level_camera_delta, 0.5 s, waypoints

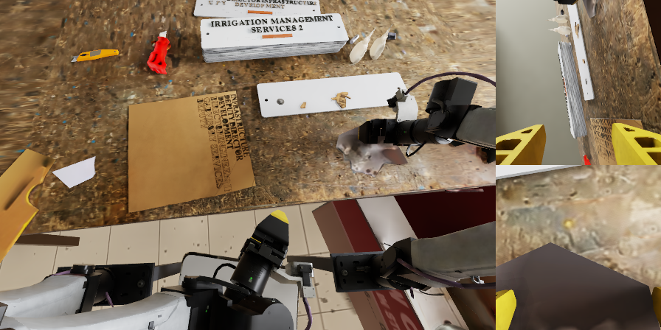R 390 547 317, -10 88 46, 99 9 5, 94. L 65 445 58, 45 24 86, -13 97 -21, 46. Camera 564, 2 93 37, 100 -2 0

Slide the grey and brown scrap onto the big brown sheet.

R427502476496482508500 L500500500500500500499
